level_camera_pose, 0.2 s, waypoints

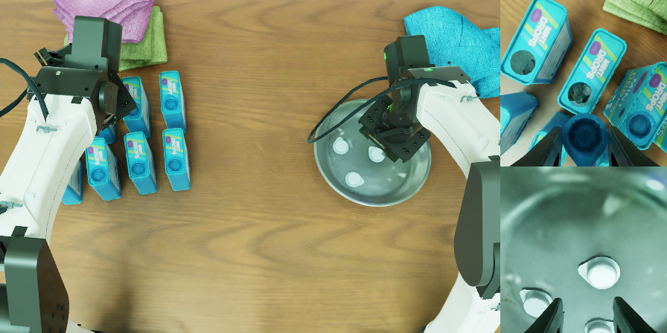R 247 864 347, -4 100 8, 72 8 -68, 31. L -225 769 359, -24 91 35, 82 -1 58, 30. Camera 915, 2 94 33, 100 -2 0
R562716337496600508572508432031 L444692340476591535582499558030

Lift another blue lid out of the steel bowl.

R563715338499600509572507431032 L443693340475591534581500559018
